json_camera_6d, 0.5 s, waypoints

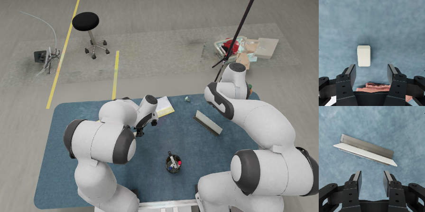R 336 4 1086, 2 52 86, 91 35 -23, 32. L -145 161 1210, -32 59 74, 28 80 -53, 46. Camera 1192, -2 -52 -85
{"right": {"position": [0.336, 0.004, 1.086], "rotation": [0.417, -0.782, 0.462, 0.908, 0.348, -0.231], "gripper": 0.032}, "left": {"position": [-0.145, 0.161, 1.210], "rotation": [0.905, -0.037, 0.425, 0.279, 0.804, -0.525], "gripper": 0.046}}

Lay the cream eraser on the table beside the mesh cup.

{"right": {"position": [0.336, 0.004, 1.086], "rotation": [0.417, -0.783, 0.461, 0.909, 0.348, -0.230], "gripper": 0.033}, "left": {"position": [-0.145, 0.152, 1.224], "rotation": [0.901, -0.020, 0.433, 0.262, 0.821, -0.508], "gripper": 0.047}}
